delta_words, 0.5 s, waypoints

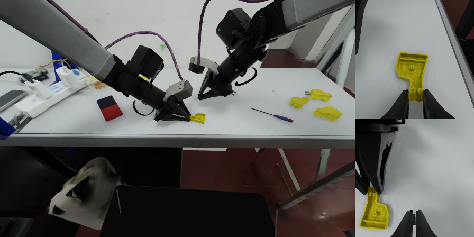R 71 286 369, -58 81 6, 15 3 99, 3. L 22 323 318, 82 57 -12, -12 -3 -99, 14. Camera 338, -1 72 69, 100 2 0

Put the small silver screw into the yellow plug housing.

R right 22 up 10 near 42 tipaway 2 ccw 4 tipleft 13 close 3 L close 5
